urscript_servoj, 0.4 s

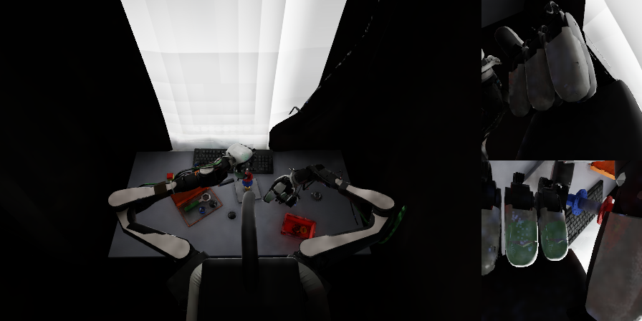R joints -23 -47 60 31 -46 -11, 294 -92 169, -27 96 -2, -36 -8 93, 42, tips 37 103 77, 40 38 86, 18 74 8, 34 71 -5, 48 69 -18. L joints 0 -57 34 68 33 -15, 387 -3 259, -16 -61 -77, 88 -45 18, 41, tips 28 -102 90, 32 -39 97, 16 -73 20, 28 -76 2, 48 -71 -4. Camera -169 15 1170, 55 1 -83, 2 -100 0
servoj([-0.4075, -0.8118, 1.0435, 0.5454, -0.8110, -0.1955]) # right
rq_move(142) # right
set_thumb([0.037, 0.103, 0.077]) # right
set_index([0.040, 0.038, 0.086]) # right
set_middle([0.018, 0.074, 0.008]) # right
set_ring([0.034, 0.071, -0.005]) # right
set_little([0.048, 0.069, -0.018]) # right
servoj([0.0068, -0.9870, 0.5925, 1.1896, 0.5676, -0.2665]) # left
rq_move(146) # left
set_thumb([0.028, -0.102, 0.090]) # left
set_index([0.032, -0.039, 0.097]) # left
set_middle([0.016, -0.073, 0.020]) # left
set_ring([0.028, -0.076, 0.002]) # left
set_little([0.048, -0.071, -0.004]) # left

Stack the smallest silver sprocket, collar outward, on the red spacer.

servoj([-0.4344, -0.9378, 1.1418, 0.7296, -0.9826, -0.1180]) # right
rq_move(169) # right
set_thumb([0.037, 0.104, 0.077]) # right
servoj([0.0699, -0.8382, 0.5216, 1.3530, 0.2370, -0.2221]) # left
rq_move(129) # left
